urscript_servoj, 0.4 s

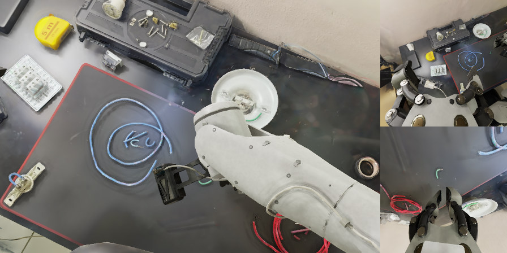R joints 10 -87 -28 -80 -30 -49 49, 379 35 51, 2 1 -100, 71 71 2, 11. L joints 101 -53 -145 -120 11 -33 -80, 355 449 288, 76 -31 -57, -38 -92 -1, 121. Camera 197 6 955, 25 12 -96, 43 -90 0
servoj([0.1780, -1.5228, -0.4839, -1.3986, -0.5154, -0.8549, 0.8492]) # right
rq_move(232) # right
servoj([1.7639, -0.9277, -2.5351, -2.0964, 0.1843, -0.5677, -1.3986]) # left
rq_move(0) # left

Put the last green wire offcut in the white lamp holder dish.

servoj([0.1728, -1.5477, -0.5345, -1.4453, -0.5866, -0.8513, 0.7786]) # right
rq_move(233) # right
